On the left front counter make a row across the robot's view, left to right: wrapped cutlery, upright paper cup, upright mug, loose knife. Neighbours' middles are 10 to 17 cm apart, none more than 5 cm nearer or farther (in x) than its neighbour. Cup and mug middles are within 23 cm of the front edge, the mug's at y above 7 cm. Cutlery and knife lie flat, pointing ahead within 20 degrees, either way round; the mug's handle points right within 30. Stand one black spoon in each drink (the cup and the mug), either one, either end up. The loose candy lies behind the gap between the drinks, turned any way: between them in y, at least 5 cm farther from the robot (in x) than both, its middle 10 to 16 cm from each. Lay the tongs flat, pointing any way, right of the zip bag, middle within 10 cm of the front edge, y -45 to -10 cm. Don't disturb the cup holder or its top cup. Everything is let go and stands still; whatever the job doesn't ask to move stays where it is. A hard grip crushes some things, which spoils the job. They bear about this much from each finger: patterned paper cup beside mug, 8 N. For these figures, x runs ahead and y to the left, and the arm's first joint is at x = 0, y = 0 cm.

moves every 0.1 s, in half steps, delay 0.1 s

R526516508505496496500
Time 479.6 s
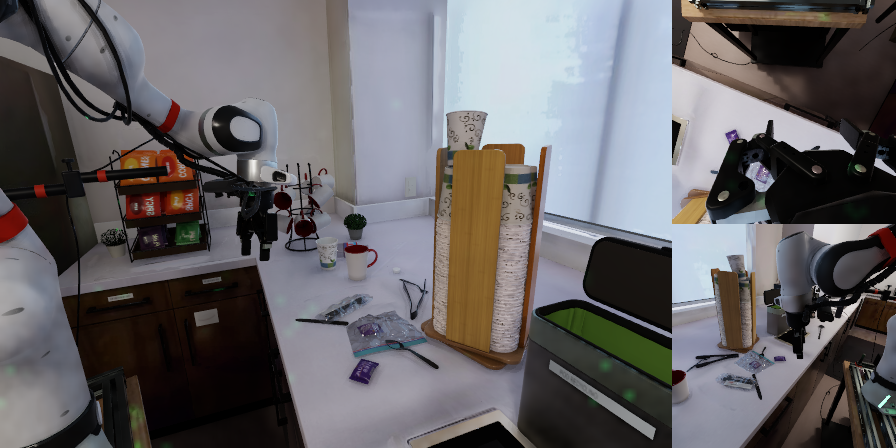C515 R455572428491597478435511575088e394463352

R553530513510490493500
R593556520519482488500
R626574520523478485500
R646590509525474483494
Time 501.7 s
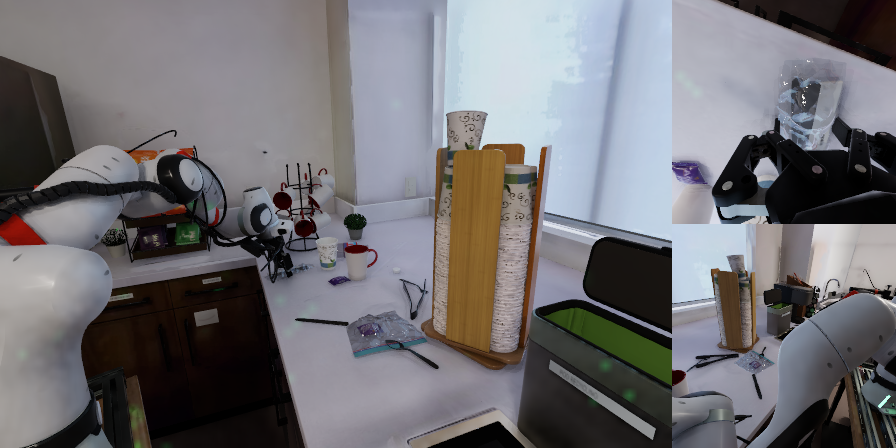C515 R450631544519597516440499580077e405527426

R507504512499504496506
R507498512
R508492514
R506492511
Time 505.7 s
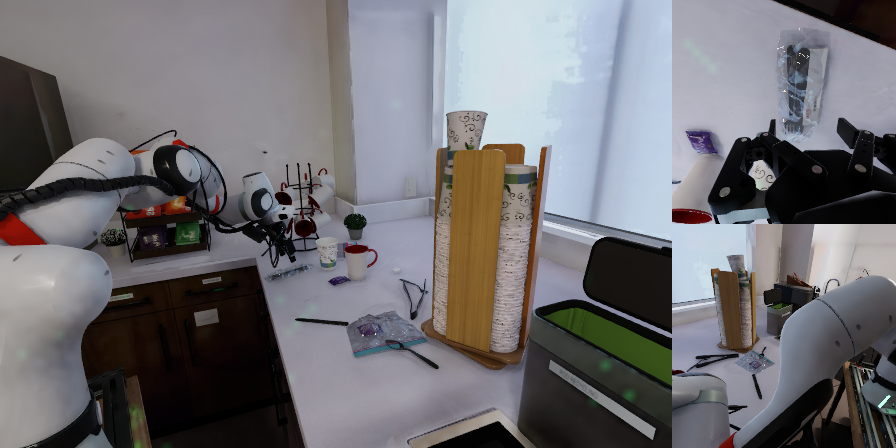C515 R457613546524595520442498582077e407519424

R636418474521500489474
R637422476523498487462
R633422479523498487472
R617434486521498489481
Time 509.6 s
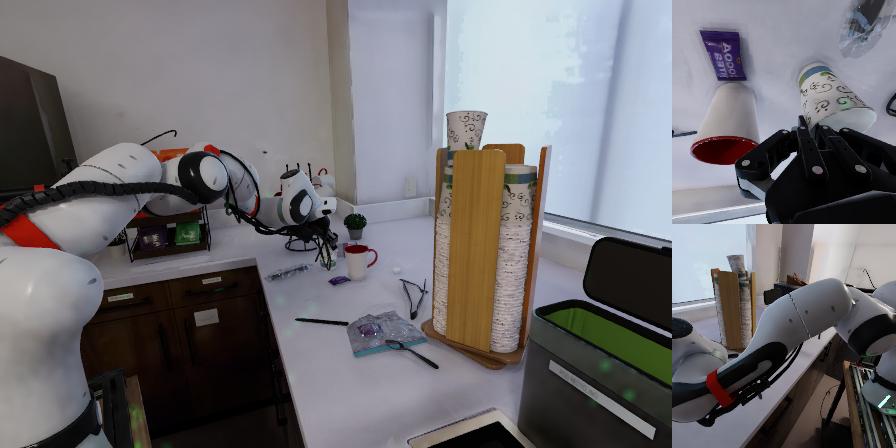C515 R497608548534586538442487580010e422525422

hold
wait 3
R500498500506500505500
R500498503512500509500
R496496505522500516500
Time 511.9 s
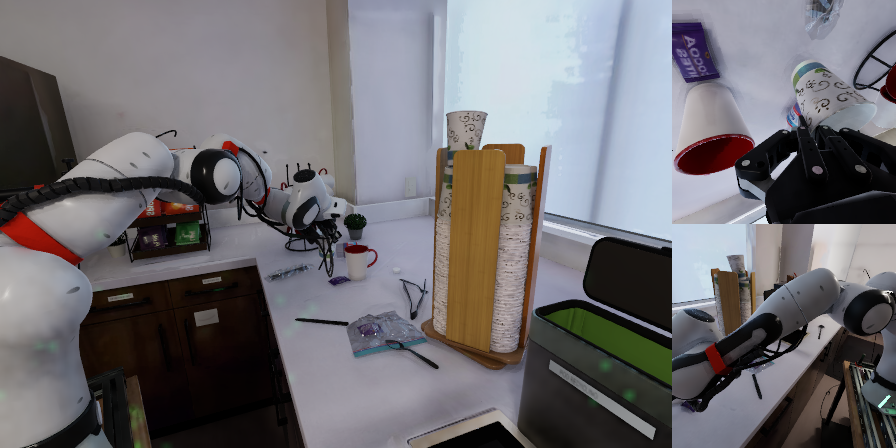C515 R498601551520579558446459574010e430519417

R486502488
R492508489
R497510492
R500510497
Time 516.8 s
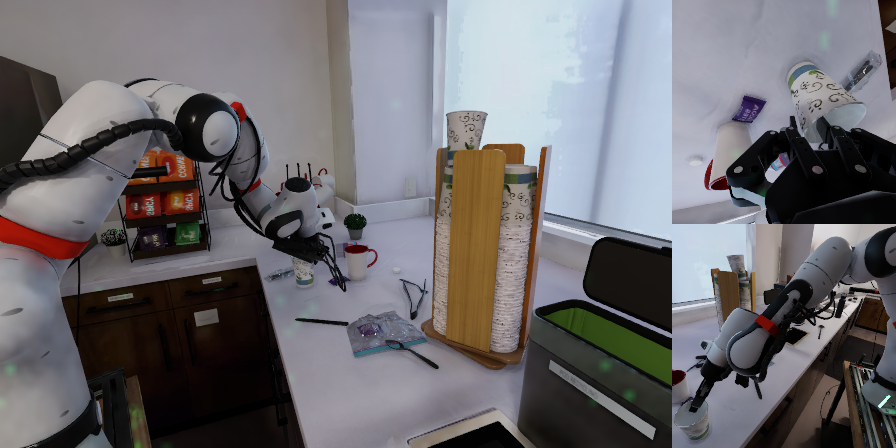C515 R478607518500584555412473540034e439494395

hold
hold
hold
hold
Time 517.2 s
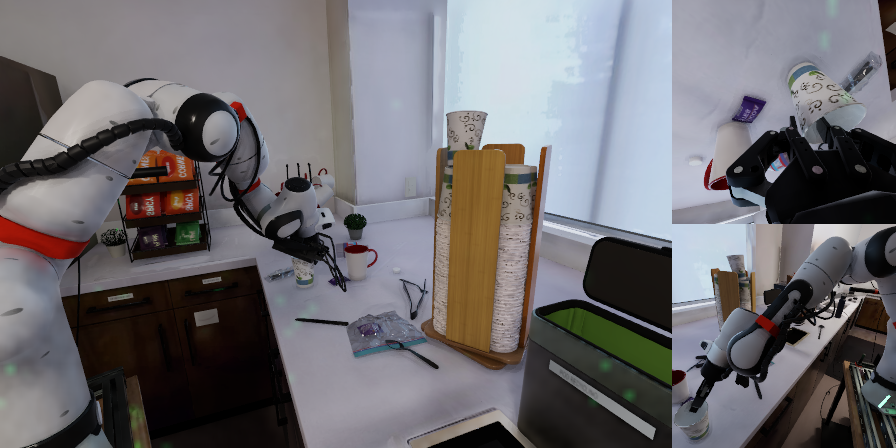C515 R478607517500584555412474539034e439494395

hold
hold
hold
hold
hold
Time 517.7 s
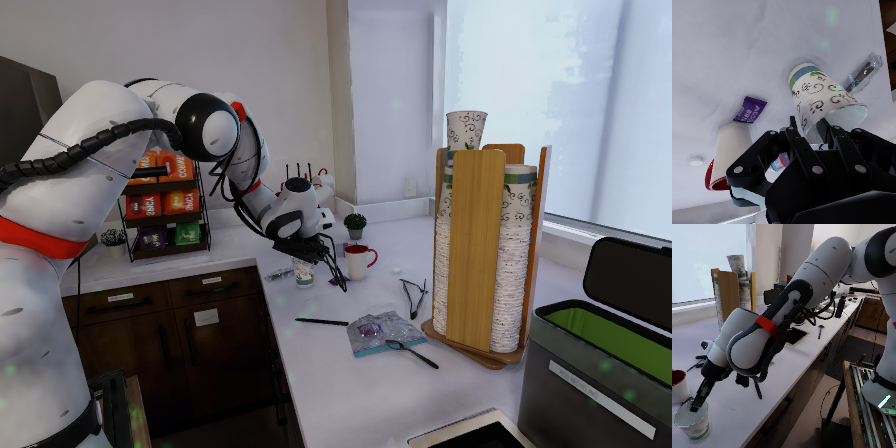C515 R478608517500584555412474540034e439494395

hold
hold
R500468497
R501438492
R517408487498488494500
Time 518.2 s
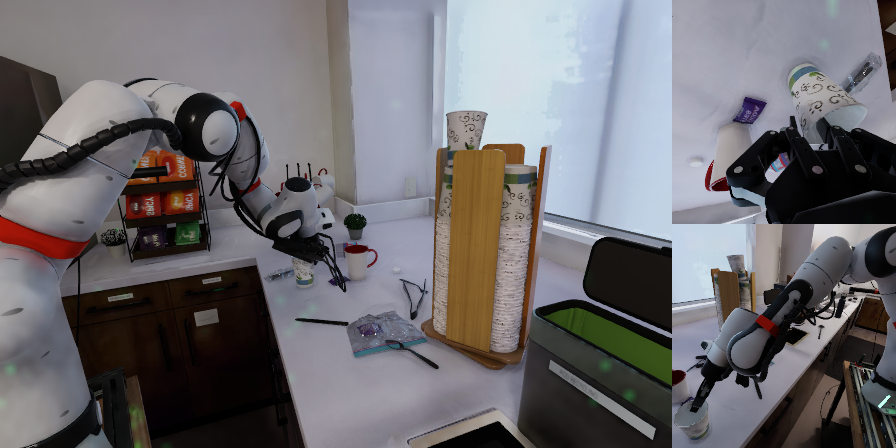C515 R478606517499584554412474540034e438492394

R532390483494478489500
R567412489490456480500
R596442497485436471500
R617472511485424464507
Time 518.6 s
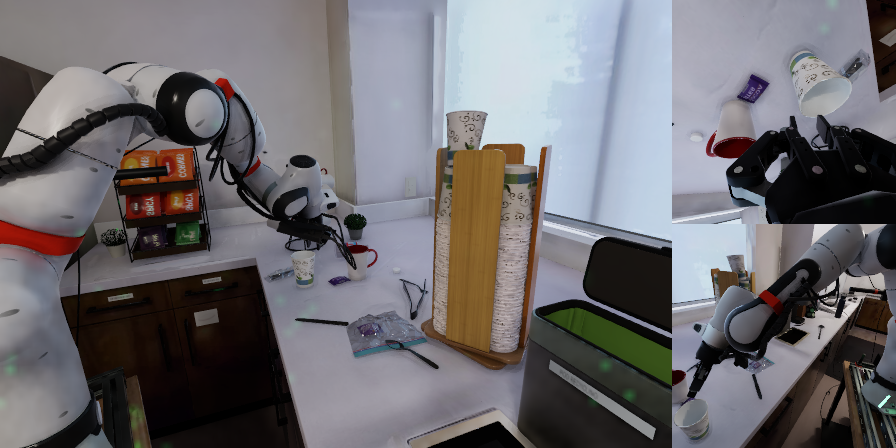C515 R484591515497587549405483525034e437489391

R628492526488418461507
R619506540493422465506
R612514551497426467500
R580534555503446478500
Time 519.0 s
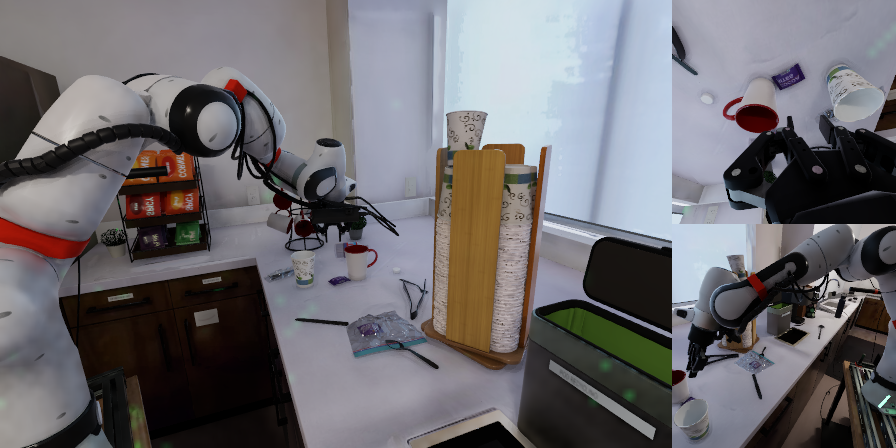C515 R501589515498592540401503487041e443495392

R552550558505466486500
R526544551506480495500
R512528541506488498500
R507510532506492501500
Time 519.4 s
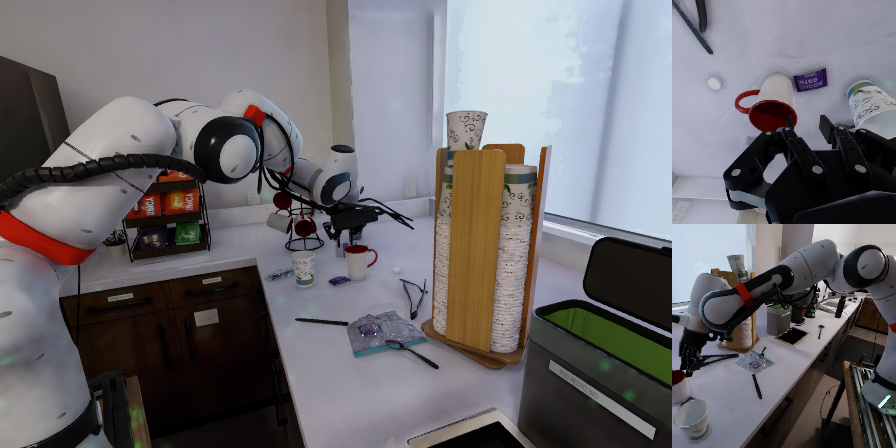C515 R507596519498592539403508475042e448503396

R508498524504492499500
R507494520504494499500
R506496518504494499500
R504502515504496499500
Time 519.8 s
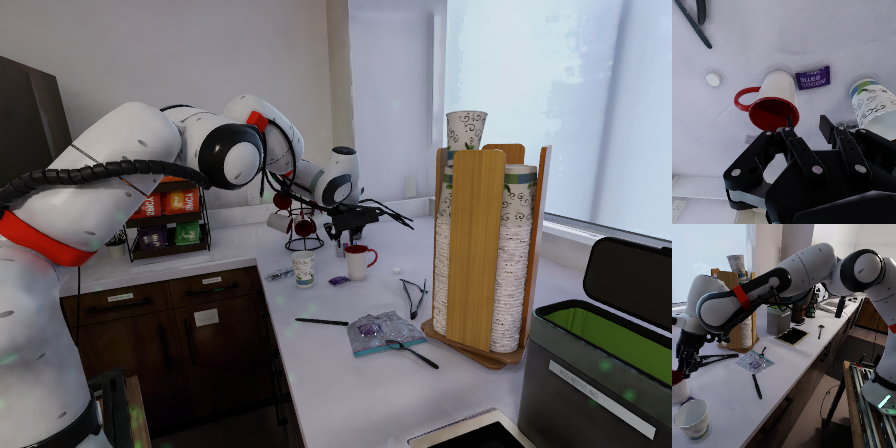C515 R508595521498592540404509474042e448505397

R501504512
R499504508
R499500506
R498498504
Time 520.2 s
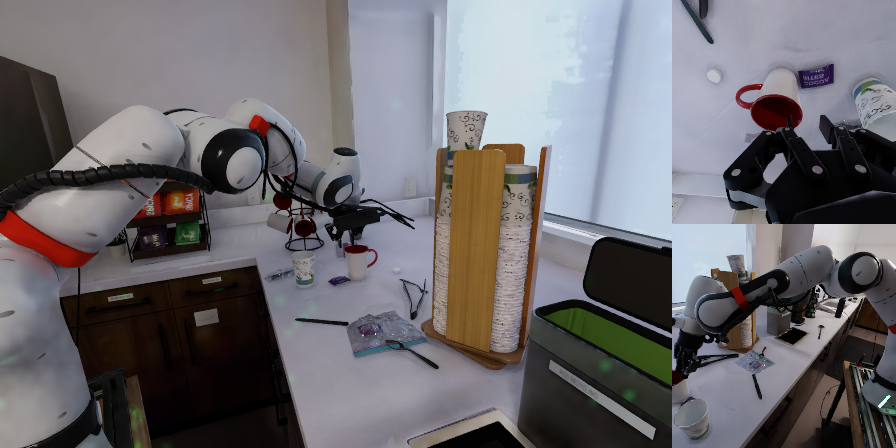C515 R508596522497591541404509473042e449507397

R498496501
hold
hold
hold
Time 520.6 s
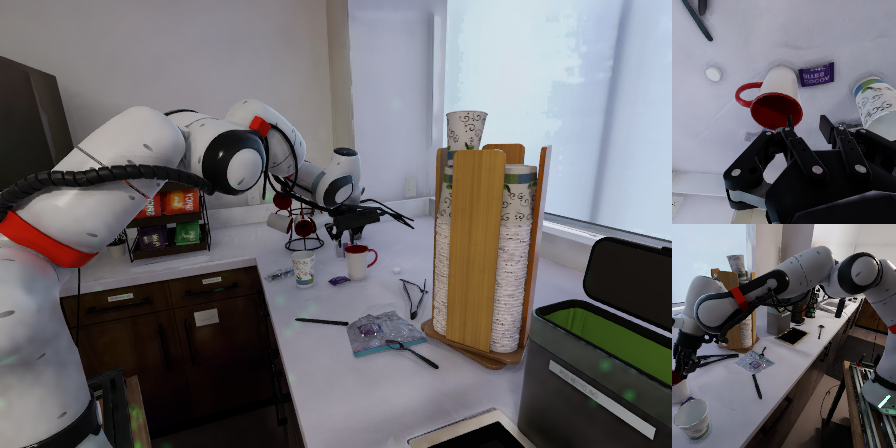C515 R508596523497591541404509473042e449508398

hold
R499518508
R500538520
R500554530
R502564539
R505556536503500498500
R509544531
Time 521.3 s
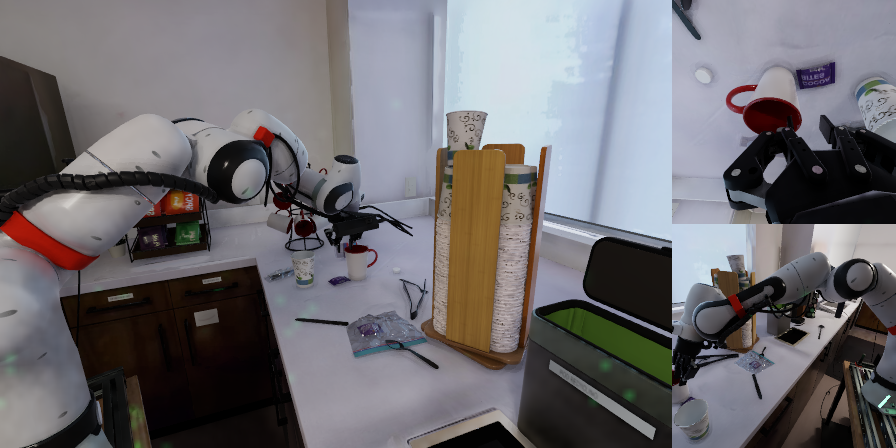C515 R506603526495591541404507472042e450512400

R513530523
R515520519
R514512515
R511508511
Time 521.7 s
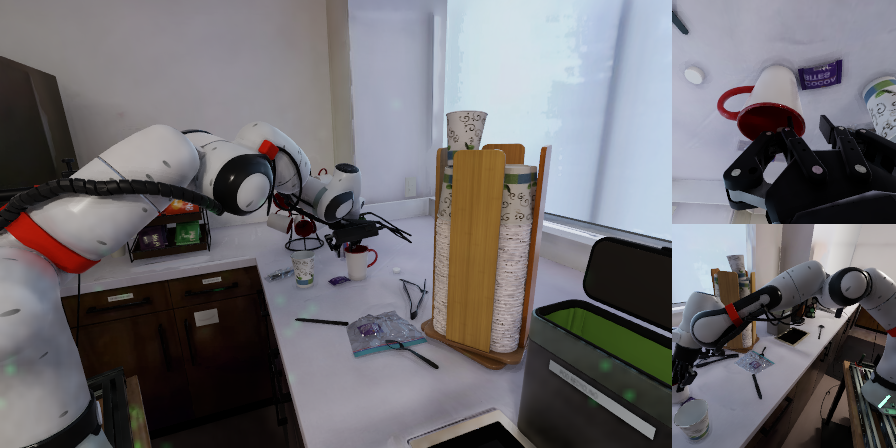C515 R506607528495590542404507473042e450517402

R510506507
R509506506
R508506504499500496460
R505504504499500496460
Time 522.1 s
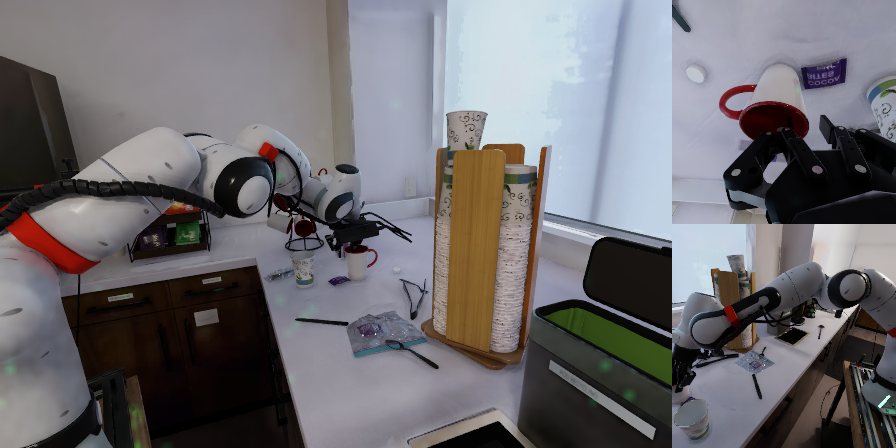C515 R507607529496591542404509472039e450518403

R504502502499502498461
R503502500500502500471
R502500499500502500481
R499500498500502500490
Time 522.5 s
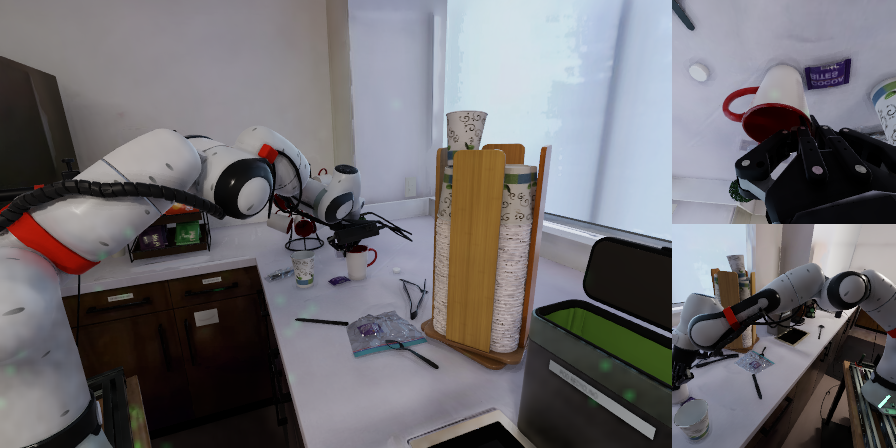C515 R508608529497591542404510472010e450518403

R498500497498502501490
R498500497498502501490
hold
hold
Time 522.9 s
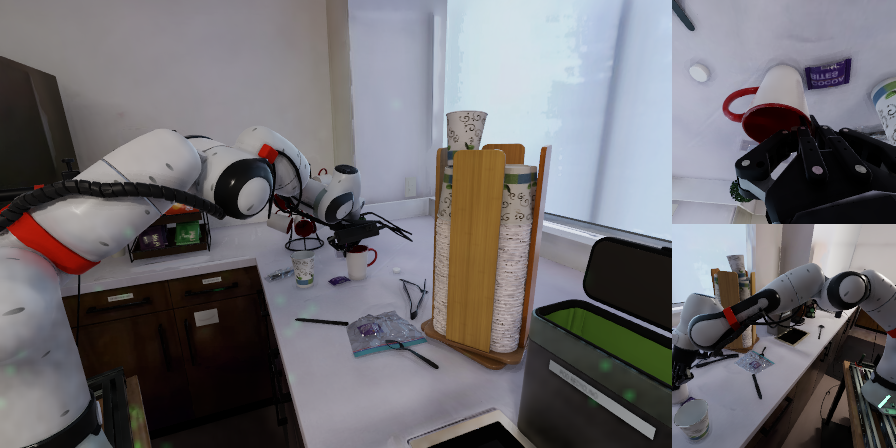C515 R508608529497591542404510473010e450519403

hold
hold
hold
hold
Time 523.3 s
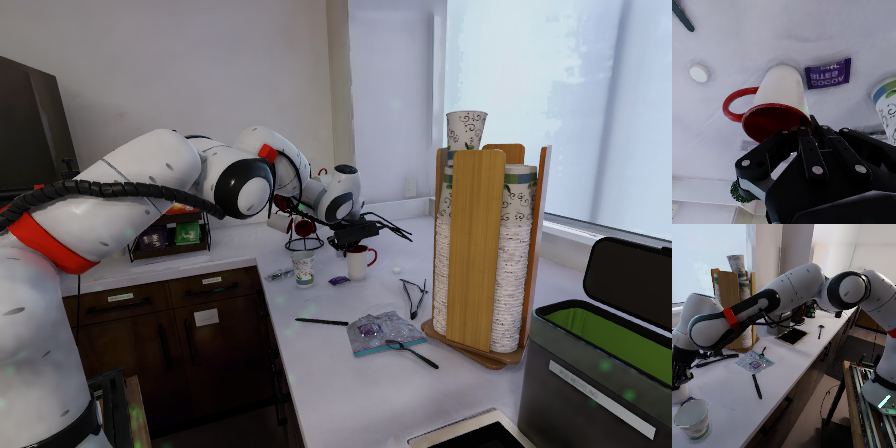C515 R508608529497591542404510473010e450518403

hold
hold
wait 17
R499470498
R499440498500502500490
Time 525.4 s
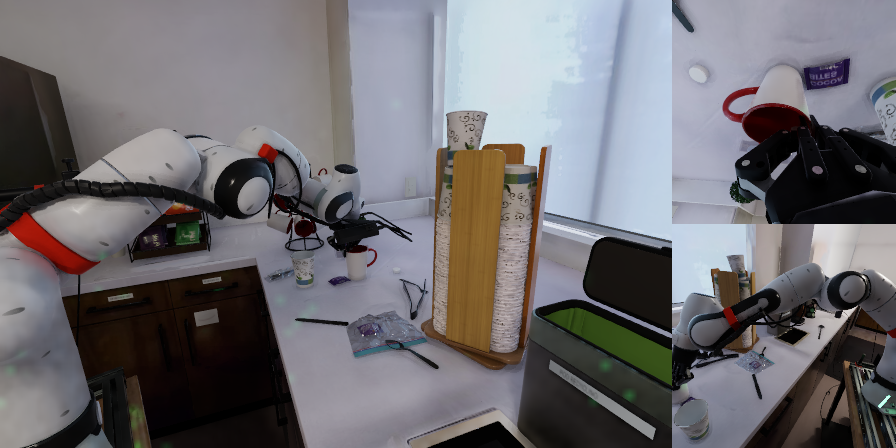C515 R507608529497591541404509473010e449517403

R489414486502522499490
R479394476503542498490
R460404458505560496490
R443422445505572494490
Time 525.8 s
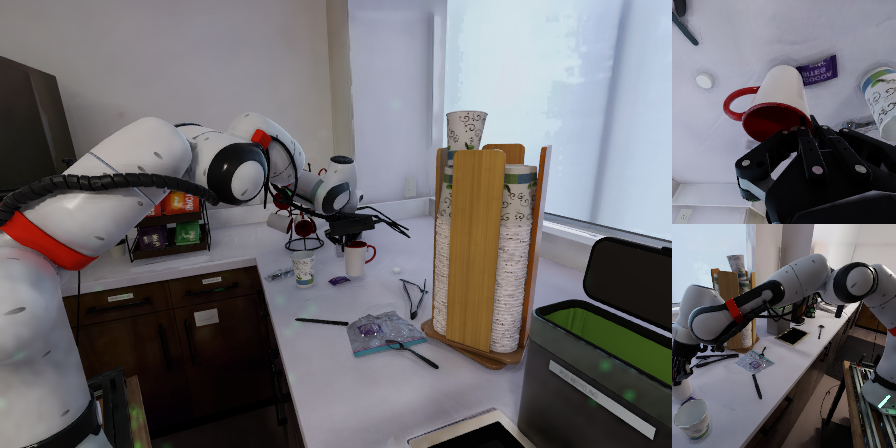C515 R505599526502592539401507489010e445508401

R431448432505576494490
R423462425505578494490
R421470422506578495490
R422472424508578494490
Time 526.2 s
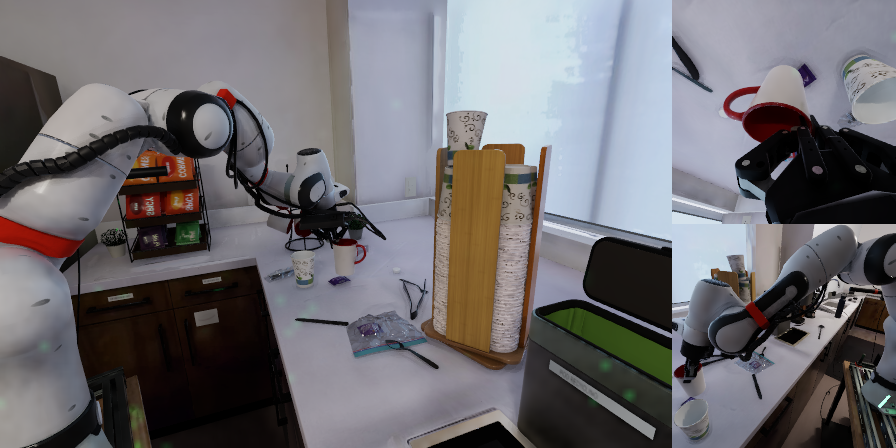C515 R496596515519593532405509529010e431493399

R422476431509576496490
R423480438511576494490
R430496455511568494490
R439510469511562494490
